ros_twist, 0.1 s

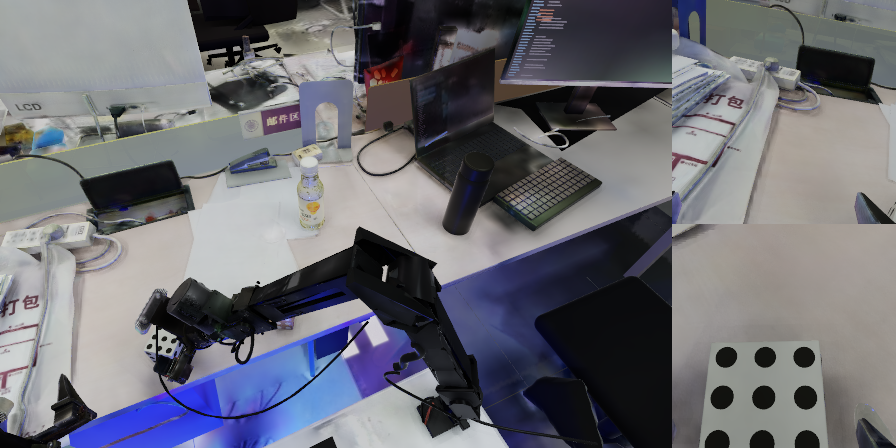R 307 132 58, 42 60 -68, 81 -58 -1, 87. L 242 314 157, 99 3 -13, 5 -99 15, 88. Camera -109 -6 750, 60 -28 -75, -41 -91 1

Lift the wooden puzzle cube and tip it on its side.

right_twist: {linear: {x: -0.041, y: -0.114, z: 0.077}, angular: {x: -0.29, y: 0.19, z: 0.08}}
right_gripper: {position: 0.087}
left_twist: {linear: {x: 0.000, y: 0.000, z: 0.000}, angular: {x: 0.00, y: 0.00, z: 0.00}}
left_gripper: {position: 0.088}
